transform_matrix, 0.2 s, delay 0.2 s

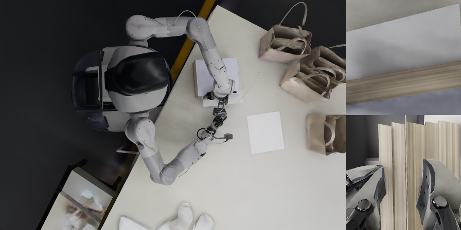R 476 -169 98, 63 78 -2, -3 0 -100, 30. L 418 -88 124, -3 -26 -97, -99 12 0, 126. Camera 109 -174 2016, 3 0 -100, 100 -1 3
right matrix: 0.776 -0.027 0.630 0.476 -0.630 -0.003 0.777 -0.169 -0.020 -1.000 -0.019 0.098; gripper: 0.030
left matrix: -0.114 -0.993 -0.030 0.418 -0.959 0.118 -0.257 -0.088 0.259 0.000 -0.966 0.124; gripper: 0.126

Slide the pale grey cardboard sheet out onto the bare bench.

right matrix: 0.819 0.000 0.574 0.450 -0.574 0.002 0.819 -0.162 -0.001 -1.000 0.001 0.096
left matrix: -0.113 -0.993 -0.030 0.418 -0.959 0.117 -0.258 -0.088 0.259 0.000 -0.966 0.124
